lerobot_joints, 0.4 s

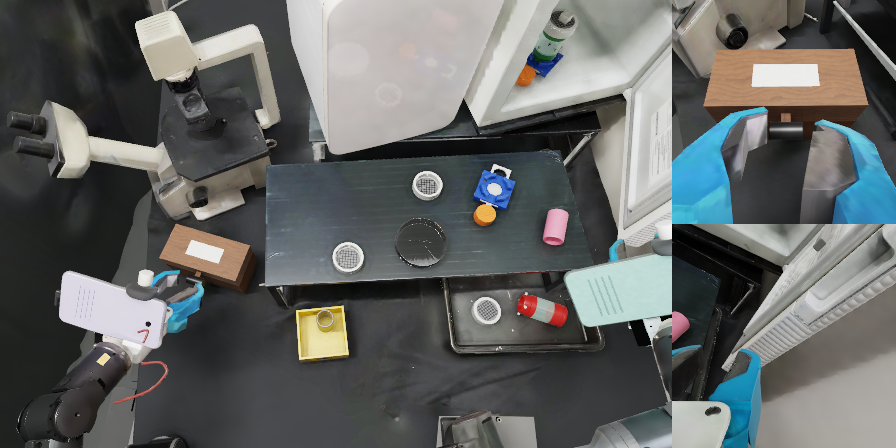R joints -73 58 -66 50 64 34, 258 -499 304, 80 -38 -46, 0 -77 63, 35. L joints 5 47 -44 -21 47 170, 293 229 124, 73 -27 -63, -35 -94 -1, 34. Camera 57 -44 910, 40 -2 -92, -5 -100 0
{"right_j1.pos": -72.6, "right_j2.pos": 58.1, "right_j3.pos": -65.7, "right_j4.pos": 49.9, "right_j5.pos": 64.5, "right_j6.pos": 34.1, "right_grip.pos": 29, "left_j1.pos": 4.9, "left_j2.pos": 47.5, "left_j3.pos": -43.6, "left_j4.pos": -21.0, "left_j5.pos": 47.3, "left_j6.pos": 169.9, "left_grip.pos": 28}

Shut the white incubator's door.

{"right_j1.pos": -78.7, "right_j2.pos": 68.0, "right_j3.pos": -73.1, "right_j4.pos": 48.5, "right_j5.pos": 66.4, "right_j6.pos": 24.4, "right_grip.pos": 28, "left_j1.pos": 4.9, "left_j2.pos": 47.5, "left_j3.pos": -43.6, "left_j4.pos": -21.0, "left_j5.pos": 47.3, "left_j6.pos": 169.9, "left_grip.pos": 28}
